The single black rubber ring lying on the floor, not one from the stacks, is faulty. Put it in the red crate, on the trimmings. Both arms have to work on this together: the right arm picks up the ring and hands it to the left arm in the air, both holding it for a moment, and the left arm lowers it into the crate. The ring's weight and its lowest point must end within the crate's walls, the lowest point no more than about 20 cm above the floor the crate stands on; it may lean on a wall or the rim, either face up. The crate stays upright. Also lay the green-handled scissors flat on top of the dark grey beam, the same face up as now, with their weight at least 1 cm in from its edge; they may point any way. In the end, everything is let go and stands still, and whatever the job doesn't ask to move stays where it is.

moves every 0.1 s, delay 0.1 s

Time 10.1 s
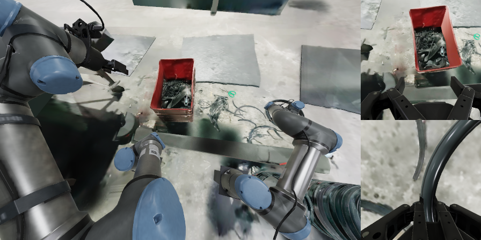C566 R723778360500600500591500542017 L423585349510588546598499481088

R500500500500500500483
R500500500500500500483
hold
hold
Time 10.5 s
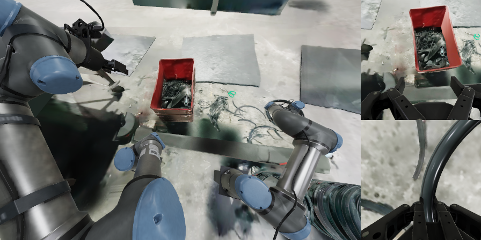C566 R723778360500600500591500542017 L423585349510588546598499481088

hold
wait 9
R499489500
R497477501500499500490
R481462507502494500490
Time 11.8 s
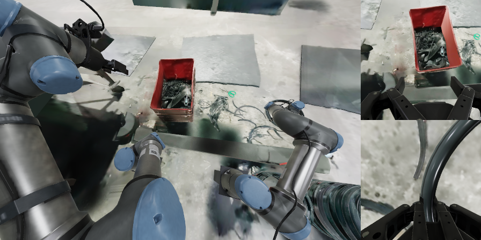C566 R723776359500600500591500542017 L423585349510588546598499481088

R466456513504488501490
R451457517506484501490
R449461518506483501490
R446464518506483501490
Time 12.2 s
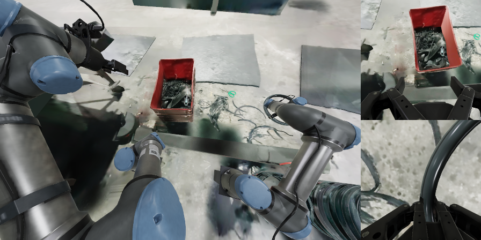C566 R710762363498600504584499554017 L423585349510588546598499481088

R446463519506483501490
R445463518507483501490
R445464519507482501490
R445464518507482502490
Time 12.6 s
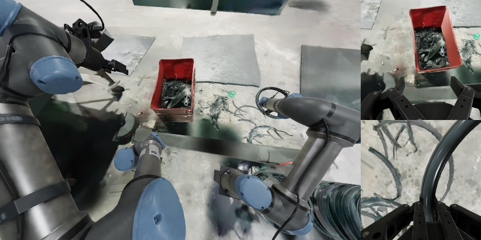C566 R690749370495599511570495571017 L423585349510588546598499481088

R445464518506482502490
R445464518506483501490
R445464518506483501490
R445464518507483501490
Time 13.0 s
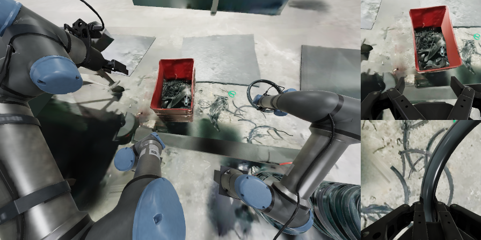C566 R670737376490598517553491585017 L423585349510588546598499481088

R445464518507483502490
R445464518507482501490
R444464518506482501490
R444464517506482501490
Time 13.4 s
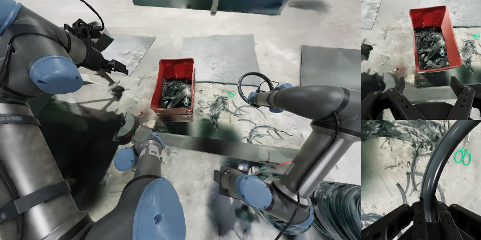C566 R650724382484596522533484593017 L423585349510588546598499481088

R444465517506483502490
R445465517506483502490
R444465517506483501490
R444464517506483501490
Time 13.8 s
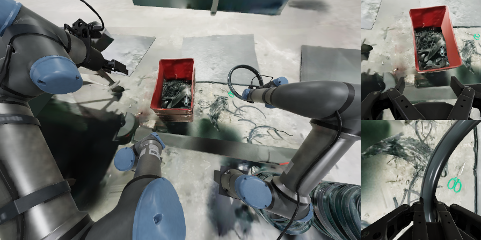C566 R630712389477594525512477597017 L423585349510588546598499481088

R444464516506482501490
R444464517507482502490
R444465516507482502490
R443465516506483502490
